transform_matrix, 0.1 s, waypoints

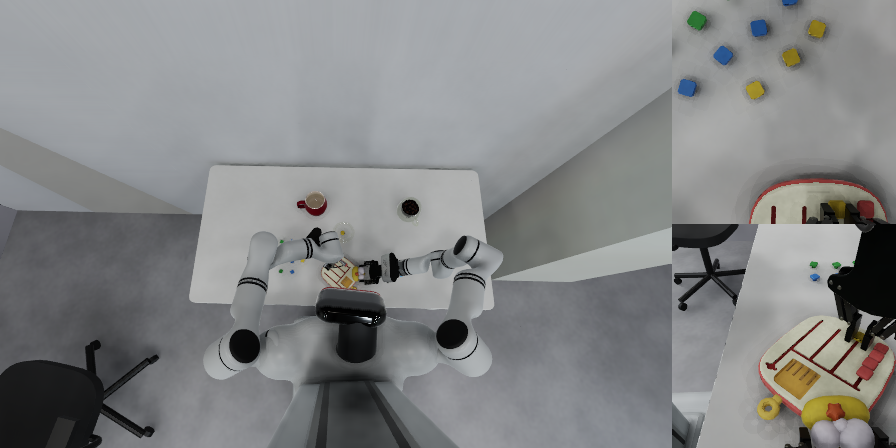R 235 -86 26, 3 70 -71, 100 -4 0, 52. L 279 28 31, -1 -4 -100, 73 -68 2, 13. Camera 46 22 1264, 30 -1 -95, -3 -100 0
right matrix: 0.029 0.999 0.026 0.235 0.710 -0.039 0.703 -0.086 0.704 -0.002 -0.710 0.026; gripper: 0.052
left matrix: 0.681 0.732 -0.006 0.279 0.732 -0.681 -0.036 0.028 -0.030 0.020 -0.999 0.031; gripper: 0.013

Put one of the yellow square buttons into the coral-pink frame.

right matrix: 0.025 0.999 0.024 0.235 0.710 -0.035 0.704 -0.086 0.704 -0.001 -0.710 0.026; gripper: 0.046
left matrix: 0.680 0.733 -0.001 0.281 0.733 -0.680 -0.031 0.031 -0.023 0.020 -1.000 0.031; gripper: 0.020
